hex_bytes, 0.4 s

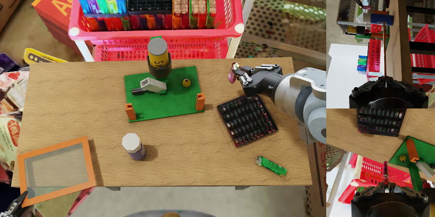R 145 669 334, -36 71 61, -87 -1 -50, 9. L -382 798 63, 49 6 87, 3 100 -8, 4. Camera 1364, -4 94 34, 100 4 0

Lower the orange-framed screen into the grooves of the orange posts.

800800800800800800FFF89447391A5FF8184FAFFF
